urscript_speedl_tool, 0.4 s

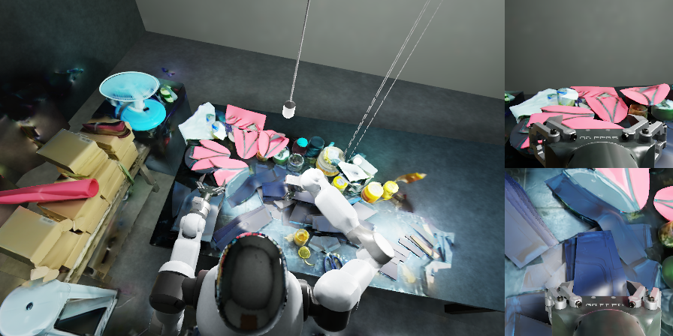R 177 1246 624, -30 90 31, 16 -28 95, 84. L -168 1146 646, 22 24 95, 97 2 -23, 102. Camera 1346, 1 86 52, 100 -1 0

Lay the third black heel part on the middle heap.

speedl(in_tool([0.000, 0.000, 0.000, -0.01, -0.01, 0.01]), a=5) # right
rq_move(18) # right
speedl(in_tool([0.000, 0.000, 0.000, 0.00, 0.00, 0.00]), a=5) # left
rq_move(0) # left
